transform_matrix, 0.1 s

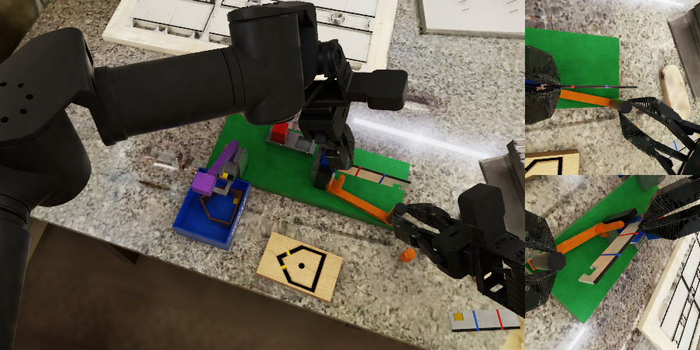R 483 -136 92, 52 52 -68, 71 -70 0, 22. L 530 -13 146, -3 -42 -91, -100 6 1, 4. Camera 168 42 796, 41 12 -90, 27 -96 0
right matrix: 0.473 0.711 0.520 0.483 0.483 -0.703 0.522 -0.136 0.737 0.004 -0.676 0.092; gripper: 0.022
left matrix: -0.047 -0.998 -0.031 0.530 -0.905 0.056 -0.421 -0.013 0.422 0.008 -0.906 0.146; gripper: 0.004

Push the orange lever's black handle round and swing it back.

right matrix: 0.473 0.713 0.518 0.482 0.481 -0.701 0.526 -0.134 0.738 0.000 -0.674 0.092; gripper: 0.000
left matrix: -0.046 -0.998 -0.033 0.531 -0.907 0.055 -0.417 -0.012 0.419 0.010 -0.908 0.129; gripper: 0.000
